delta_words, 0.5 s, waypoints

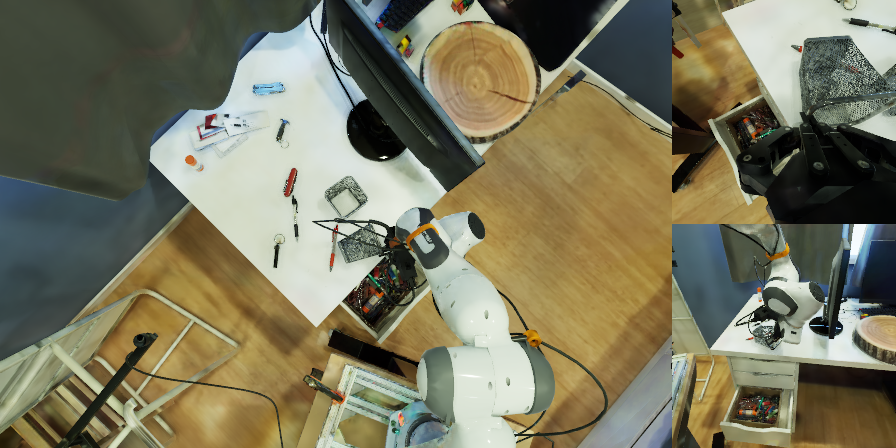R 138 1420 65, -56 81 -15, -29 -2 96, 5. Camera 1474, 0 99 10, 100 0 0

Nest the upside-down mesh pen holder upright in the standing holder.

R left 23 up 158 away 43 tipaway 17 ccw 4 tipright 30 close 5
